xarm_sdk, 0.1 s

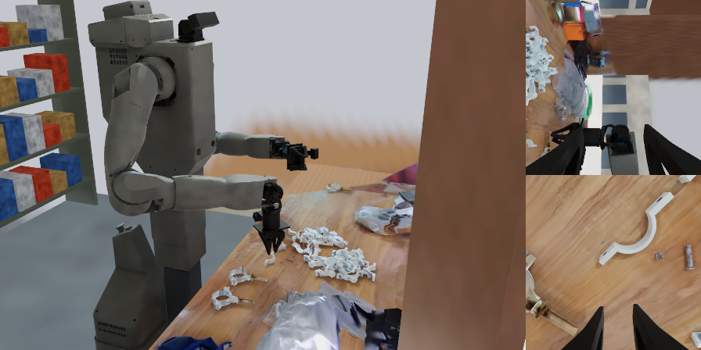R 481 -231 70, 1 1 -100, 71 70 2, 23. L 484 141 257, 68 -73 0, -1 0 100, 49. Camera 971 -1650 883, -32 88 -34, 94 34 0
right.set_servo_cartesian([481.3, -230.7, 70.3, 179.0, 0.2, 134.8])
right.set_gripper_position(213)
left.set_servo_cartesian([483.8, 140.9, 257.0, 89.9, -0.4, 43.2])
left.set_gripper_position(463)

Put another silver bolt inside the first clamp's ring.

right.set_servo_cartesian([501.0, -209.4, 69.5, 179.4, 0.2, 141.5])
right.set_gripper_position(220)
left.set_servo_cartesian([483.8, 141.2, 257.0, 90.0, -0.4, 43.2])
left.set_gripper_position(477)
